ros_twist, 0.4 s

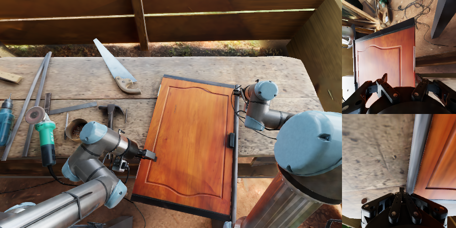R 680 -395 21, 49 -11 -87, 21 98 0, 0. L 336 103 36, -10 -49 -86, 18 85 -50, 88. Camera 178 -1 814, 44 0 -90, -1 -100 0

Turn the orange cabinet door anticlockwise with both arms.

right_twist: {linear: {x: 0.034, y: 0.040, z: 0.000}, angular: {x: -0.01, y: 0.00, z: 0.11}}
right_gripper: {position: 0.000}
left_twist: {linear: {x: -0.018, y: 0.000, z: 0.003}, angular: {x: 0.00, y: 0.01, z: 0.10}}
left_gripper: {position: 0.088}
